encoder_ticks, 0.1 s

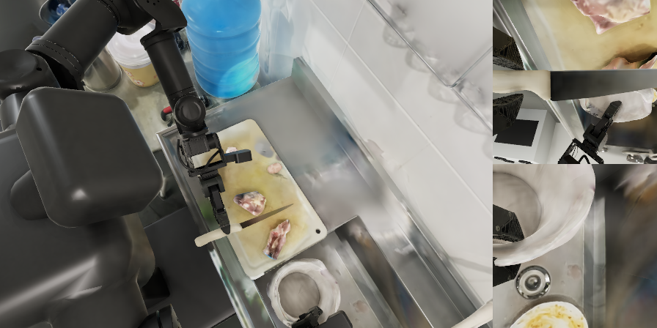R joints 3 -72 46 -105 -82 10 -28, 332 -389 72, 50 -1 -86, -1 -100 1, 9. L joints 97 134 48 -123 141 6 2, 190 -51 226, -15 -80 -58, -1 -58 81, 32. Camera 172 -211 1080, 18 33 -93, 88 -48 0
2079,1229,2569,855,1114,2159,1734,9,3146,3568,2592,651,3657,2118,2065,32

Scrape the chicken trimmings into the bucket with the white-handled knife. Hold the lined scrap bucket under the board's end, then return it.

2082,1246,2576,857,1124,2157,1722,0,3180,3598,2590,695,3646,2108,2042,0
